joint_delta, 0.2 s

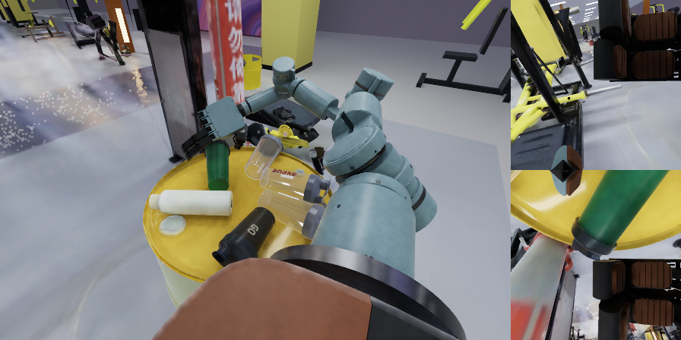R joints -48 7 65 -67 -35 -76 66, 471 -618 104, 33 -50 -80, -84 -55 -1, 144, tips -79 -43 124, -125 -204 91, -100 -216 87, -14 -82 62, 5 -92 52. L joints -81 -74 -125 78 -78 -108 -1, 362 368 -179, 83 32 -46, 31 -95 -9, 147, tips -81 47 121, -118 210 87, -92 222 82, -12 82 61, 8 92 53. Torso joints 82. Base. Head -61 38. Camera 25 -52 532, 38 -70 -60, -88 -47 0

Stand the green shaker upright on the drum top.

R456541489555503500420501m500500500r500500500l500500500 Lr500500500 B500500500 E501500
